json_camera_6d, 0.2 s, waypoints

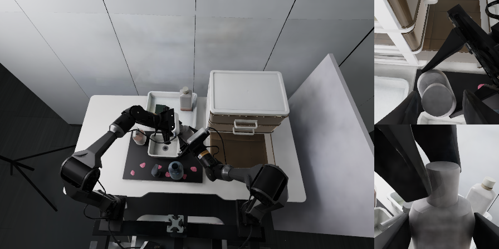R -9 38 920, -53 -65 55, 77 -63 1, 60. L -30 18 883, 72 24 64, 7 90 -42, 44. Camera 1047, -1 -46 -89
{"right": {"position": [-0.009, 0.038, 0.920], "rotation": [-0.342, -0.429, -0.836, 0.775, -0.632, 0.007], "gripper": 0.060}, "left": {"position": [-0.030, 0.018, 0.883], "rotation": [0.685, -0.350, -0.638, 0.069, 0.904, -0.422], "gripper": 0.044}}

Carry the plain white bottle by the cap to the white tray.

{"right": {"position": [-0.008, 0.038, 0.919], "rotation": [-0.347, -0.427, -0.835, 0.771, -0.636, 0.005], "gripper": 0.020}, "left": {"position": [-0.029, 0.016, 0.883], "rotation": [0.682, -0.349, -0.643, 0.076, 0.908, -0.413], "gripper": 0.000}}
